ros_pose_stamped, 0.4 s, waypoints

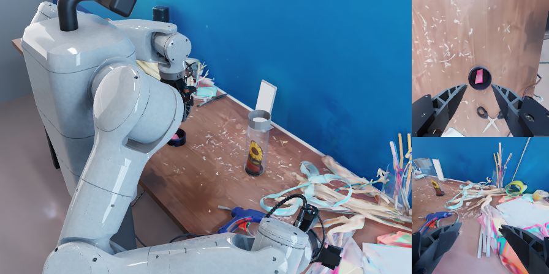R 250 -410 122, 74 30 -60, 35 -94 -2, 79. L 311 205 75, 0 0 -100, -100 4 0, 51. Camera -293 -807 827, 48 67 -57, 81 -58 0
right_pose: {position: {x: 0.2501, y: -0.4096, z: 0.1220}, orientation: {x: -0.880, y: -0.156, z: -0.438, w: 0.091}}
right_gripper: {position: 0.0788}
left_pose: {position: {x: 0.3108, y: 0.2054, z: 0.0750}, orientation: {x: 0.692, y: -0.722, z: 0.000, w: 0.001}}
left_gripper: {position: 0.0510}

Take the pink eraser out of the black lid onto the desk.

left_pose: {position: {x: 0.3108, y: 0.2054, z: 0.0450}, orientation: {x: 0.666, y: -0.746, z: 0.001, w: 0.000}}
left_gripper: {position: 0.0390}
